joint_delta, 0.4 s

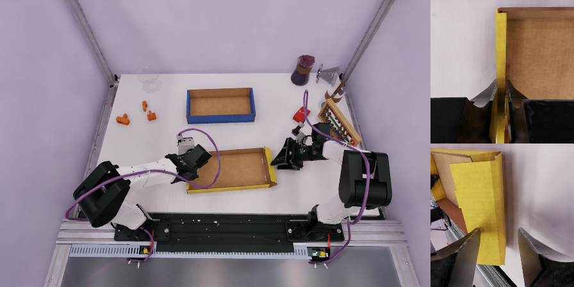R joints -5 89 39 -23 -48 9, 248 -197 44, 26 73 -63, 0 -66 -75, 46. L joints -47 81 38 -27 -29 -47, 222 158 21, 58 10 -81, 10 -99 -5, 8. Camera -179 25 966, 49 2 -87, 1 -100 -2

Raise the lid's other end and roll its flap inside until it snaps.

R505493487484471497501 L490517508522519504492
